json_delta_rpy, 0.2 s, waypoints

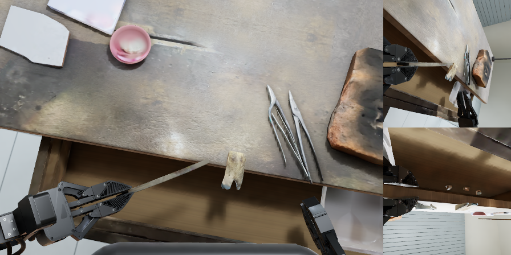R 195 -221 -10, 89 39 -26, 24 10 97, 20. L 182 135 57, 38 -73 -57, -89 -45 -1, 6. Camera 157 8 821, 20 2 -98, 10 -100 0

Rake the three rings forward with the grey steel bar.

{"right": {"position": {"x": -0.1, "y": -0.1, "z": -0.1}, "rotation": {"roll": 0.1, "pitch": 0.0, "yaw": -0.1}}, "left": {"position": {"x": -14.2, "y": -0.6, "z": -31.0}, "rotation": {"roll": 2.1, "pitch": 1.3, "yaw": -1.4}, "grip": 0.00}}
